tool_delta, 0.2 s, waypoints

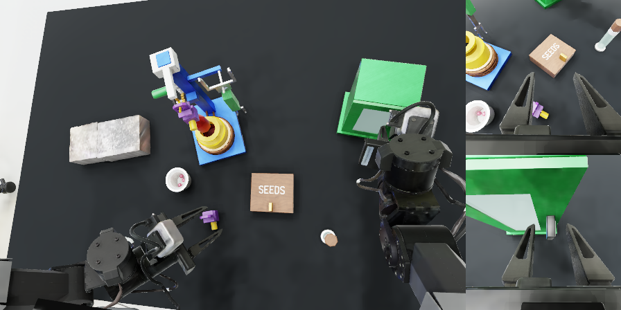R 157 582 138, 19 65 74, 97 0 -25, 35. L -180 561 -19, 70 50 50, 59 -1 -81, 44. Camera 703, -23 96 18, 97 23 0

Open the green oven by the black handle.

R500500500500500500499 L507488480501501499501
